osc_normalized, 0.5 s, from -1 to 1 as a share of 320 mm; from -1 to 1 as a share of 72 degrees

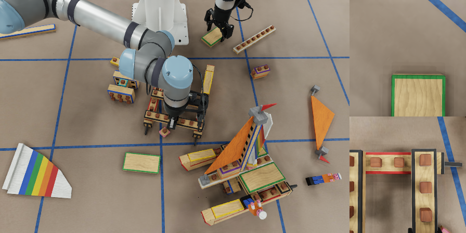R 526 42 53, 0 1 -100, 97 -25 0, 32. L 79 264 11, 0 0 -100, 78 63 0, 85. Camera 851 -9 816, -41 6 -91, 5 100 5

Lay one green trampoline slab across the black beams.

[0.000, -0.002, 0.009, 0.000, 0.000, 0.000, 1.00, 0.000, 0.000, 0.000, 0.000, 0.000, 0.000, -0.96]
